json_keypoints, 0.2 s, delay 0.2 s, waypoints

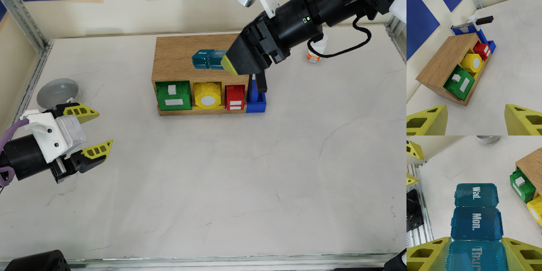R 306 -20 303, 10 76 -64, 86 -39 -32, 39. L 223 203 236, 60 -74 -32, -78 -44 -45, 46. Camera -41 14 619, 54 4 -84, -1 -100 -5
{"right": {"points": [294.1, -110.9, 380.0, 280.9, -8.2, 312.6, 331.5, -30.8, 293.7]}, "left": {"points": [151.2, 290.9, 274.5, 196.9, 188.1, 221.3, 248.6, 217.1, 251.1]}}

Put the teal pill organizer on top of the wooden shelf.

{"right": {"points": [357.7, -91.6, 355.3, 377.6, 4.1, 285.0, 395.2, -4.5, 281.2]}, "left": {"points": [111.2, 302.9, 294.8, 162.4, 207.6, 232.9, 213.6, 248.1, 249.5]}}
